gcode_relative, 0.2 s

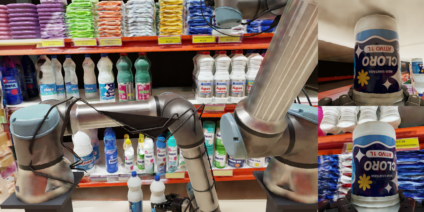R 431 -237 1028, 96 -20 -19, 20 98 0, 72. L 427 57 117, 56 80 -21, -82 57 0, 73. Camera -562 -4 861, 97 4 -24, 3 -100 -3

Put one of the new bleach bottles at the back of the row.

T1 G91 G1 X0.0 Y0.0 Z0.0 A0.0 B0.0 C0.0 S32.9
T2 G91 G1 X-3.3 Y-4.6 Z23.1 A-0.2 B0.1 C-0.8 S32.9
